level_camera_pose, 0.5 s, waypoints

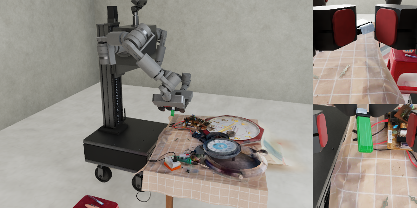R 106 667 1735, 16 54 83, 98 1 -19, 106. L 113 691 1804, -28 8 -96, -96 5 29, 3. Base. Camera 861, 0 34 94, 100 0 0
R527667684516554583598501481106 L528673701472508404404505529003 B500500500

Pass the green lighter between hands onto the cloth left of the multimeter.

R526673688513553584599501484036 L528673701472508404404505529000
